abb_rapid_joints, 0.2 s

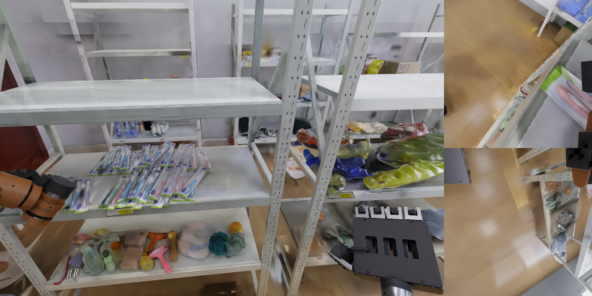R joints 103 -111 37 104 73 77 33, 533 -268 146, 42 -30 -85, -59 62 -51, 47, tips -96 -74 149, -100 -121 152, -76 -139 151, -37 -90 44, -18 -109 36. L joints -73 3 -62 105 -3 -101 60, 550 943 24, 2 21 -98, -16 97 21, 0, tips -98 85 137, -86 89 112, -44 79 103, -36 90 43, -18 109 35. Torso joints 613. Base. Head 14 28. Camera 86 13 619, 86 22 -47, 24 -97 0
T_ROB_R: MoveAbsJ [102.6,-110.6,37.4,104.3,73.0,77.1,33.1], vmax, fine, tool0;
T_ROB_R: g_MoveTo 46.7;
T_ROB_R: Set_thumb [-95.6,-73.8,149.1];
T_ROB_R: Set_index [-100.3,-121.1,152.5];
T_ROB_R: Set_middle [-76.3,-138.9,150.8];
T_ROB_R: Set_ring [-36.9,-90.3,43.7];
T_ROB_R: Set_little [-18.3,-108.8,36.2];
T_ROB_L: MoveAbsJ [-72.8,3.2,-62.4,105.2,-3.3,-100.8,59.7], vmax, fine, tool0;
T_ROB_L: g_MoveTo 0.0;
T_ROB_L: Set_thumb [-97.9,85.2,136.8];
T_ROB_L: Set_index [-85.8,89.2,111.8];
T_ROB_L: Set_middle [-44.2,78.8,102.9];
T_ROB_L: Set_ring [-36.4,90.2,43.1];
T_ROB_L: Set_little [-18.1,109.0,35.4];
Set_torso [613.2];
Set_base [0.0,0.0,0.0];
Set_head [13.8,27.9];

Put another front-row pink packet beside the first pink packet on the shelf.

T_ROB_R: g_MoveTo 45.8;
T_ROB_R: Set_thumb [-95.8,-73.4,149.5];
T_ROB_R: Set_index [-99.8,-120.4,152.4];
T_ROB_R: Set_middle [-75.7,-138.1,150.7];
T_ROB_R: Set_ring [-37.1,-90.4,43.3];
T_ROB_R: Set_little [-18.5,-108.9,35.8];
T_ROB_L: MoveAbsJ [-72.6,2.3,-62.7,104.7,-2.6,-100.7,60.0], vmax, fine, tool0;
T_ROB_L: g_MoveTo 16.0;
T_ROB_L: Set_thumb [-98.3,83.6,138.8];
T_ROB_L: Set_index [-90.3,99.9,126.0];
T_ROB_L: Set_middle [-53.8,102.0,129.4];
T_ROB_L: Set_ring [-36.5,90.2,43.0];
T_ROB_L: Set_little [-18.6,109.3,34.5];
Set_head [13.8,27.8];
